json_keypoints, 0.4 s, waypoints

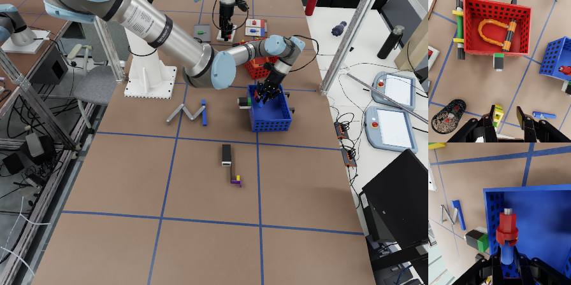R 606 -205 94, -39 -36 -85, 89 10 -45, 29. L 404 126 227, -2 -19 -98, 36 -92 17, 50. Camera 416 -1124 1014, -3 58 -82, 100 6 1
{"right": {"points": [653.0, -162.6, 196.1, 584.0, -207.6, 105.5, 627.8, -202.8, 83.2]}, "left": {"points": [406.8, 148.9, 344.7, 417.2, 94.2, 232.7, 391.5, 158.6, 220.9]}}

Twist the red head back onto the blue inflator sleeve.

{"right": {"points": [652.0, -161.9, 139.4, 596.2, -205.6, 42.0, 613.9, -203.7, 33.0]}, "left": {"points": [407.1, 148.9, 344.9, 417.3, 94.5, 232.8, 391.8, 158.5, 221.2]}}
